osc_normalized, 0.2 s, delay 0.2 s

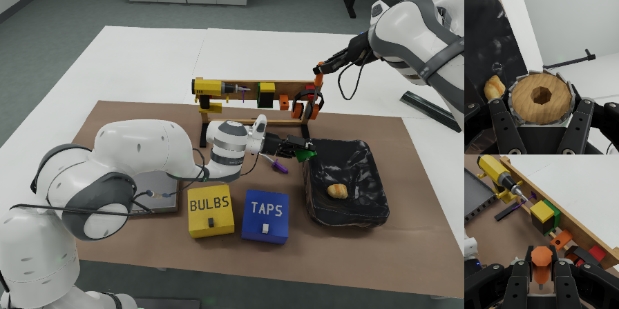R 665 -188 436, 40 56 -72, 79 -61 -3, 21. L 514 -199 218, -4 -99 -16, -29 -14 95, 66. Camera 17 7 866, 58 7 -81, 10 -100 -1

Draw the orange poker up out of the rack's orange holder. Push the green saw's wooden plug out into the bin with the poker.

[-0.223, -0.237, 0.012, 0.130, -0.091, 0.059, 1.00, 0.005, -0.218, 0.001, -0.081, 0.412, 0.027, 0.42]
